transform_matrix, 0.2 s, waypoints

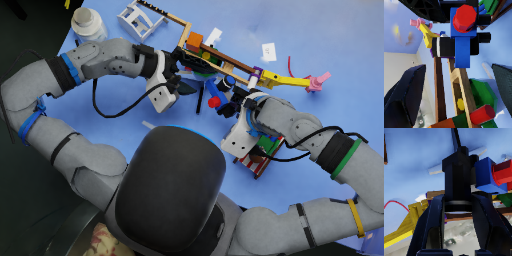R 236 -34 198, 29 36 -89, 2 92 38, 24. L 248 52 204, 22 -84 -50, -47 36 -81, 64. Camera -14 -32 1008, 20 8 -98, 36 -93 0
right matrix: -0.957 0.018 0.289 0.236 0.126 0.924 0.362 -0.034 -0.261 0.383 -0.886 0.198; gripper: 0.024
left matrix: -0.854 -0.472 0.218 0.248 -0.412 0.360 -0.837 0.052 0.317 -0.805 -0.502 0.204; gripper: 0.064

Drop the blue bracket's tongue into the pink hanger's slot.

right matrix: -0.957 0.018 0.289 0.236 0.126 0.924 0.361 -0.034 -0.260 0.382 -0.887 0.198; gripper: 0.000
left matrix: -0.844 -0.489 0.221 0.247 -0.422 0.349 -0.837 0.055 0.332 -0.799 -0.500 0.207
